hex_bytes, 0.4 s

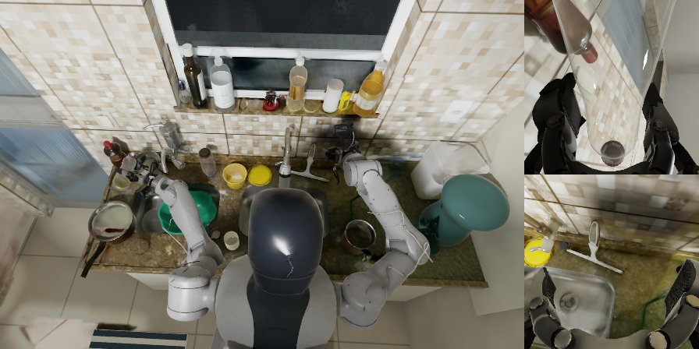R 289 951 688, -10 57 81, 99 -1 12, 121. L -589 1084 690, -89 -16 43, -33 -42 -85, 64. Camera 1286, 0 86 51, 100 0 0

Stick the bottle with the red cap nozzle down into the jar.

8008008008008008000006DB80164290557BA888D7
